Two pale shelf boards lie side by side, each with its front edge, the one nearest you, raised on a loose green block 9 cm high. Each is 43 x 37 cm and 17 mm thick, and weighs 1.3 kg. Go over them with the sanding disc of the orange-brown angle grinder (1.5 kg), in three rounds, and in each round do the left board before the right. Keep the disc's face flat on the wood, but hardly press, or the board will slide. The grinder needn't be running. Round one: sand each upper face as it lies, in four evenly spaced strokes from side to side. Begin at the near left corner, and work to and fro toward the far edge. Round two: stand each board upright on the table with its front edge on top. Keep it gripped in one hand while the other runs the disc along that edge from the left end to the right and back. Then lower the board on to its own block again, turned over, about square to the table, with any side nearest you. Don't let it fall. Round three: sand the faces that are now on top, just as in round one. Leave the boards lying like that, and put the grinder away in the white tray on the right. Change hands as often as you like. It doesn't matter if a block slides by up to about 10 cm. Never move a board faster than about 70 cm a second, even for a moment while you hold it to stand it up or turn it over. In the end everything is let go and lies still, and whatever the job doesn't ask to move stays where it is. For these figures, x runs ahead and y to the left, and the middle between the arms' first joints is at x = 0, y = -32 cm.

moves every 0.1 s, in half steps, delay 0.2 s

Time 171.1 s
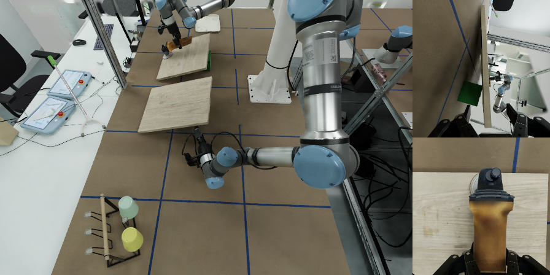C555 R451725612531595498506500600055 L488722418476509597472404502075

R500502450
R501502448
R501502448
R500502446
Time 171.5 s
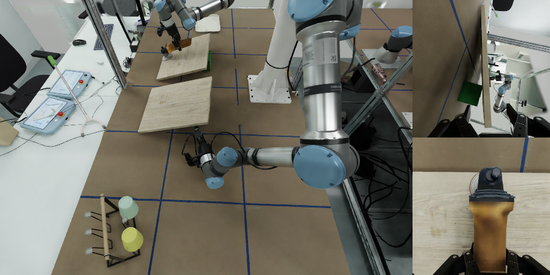C555 R451725607532595498506500600055 L488722418476509597472404502075

R500502452
R500502452
R498502452
R500502450
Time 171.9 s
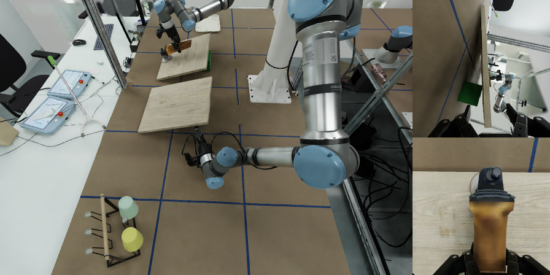C555 R451725601532595499506500600055 L488722418476509597472404502075

R499502448
R499502448
R499502448
R499502448
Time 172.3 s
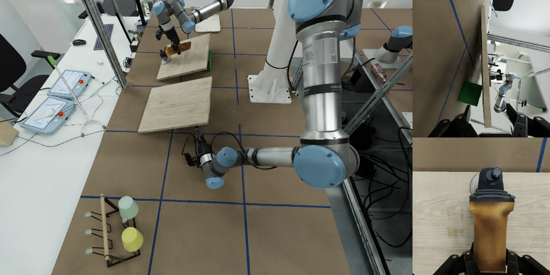C555 R450725595532595499506499600055 L488722418476509597472404502075

R500502452
R500502452
R500502452
R500502450
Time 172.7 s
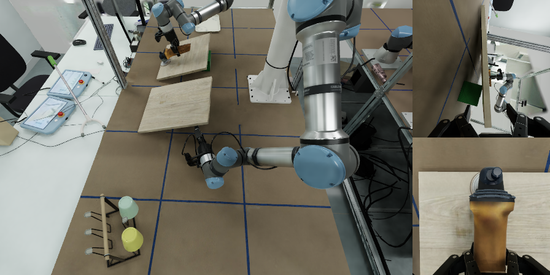C555 R450725590532595499506499600055 L488722418476509597472404502075

R499502448
R501502448
R500502446
R500502446
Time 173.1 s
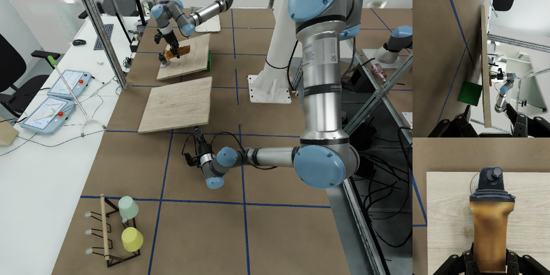C555 R450725584532595499506499600055 L488722418476509597472404502075

R500500452
R500500452
R500500452
R500502450
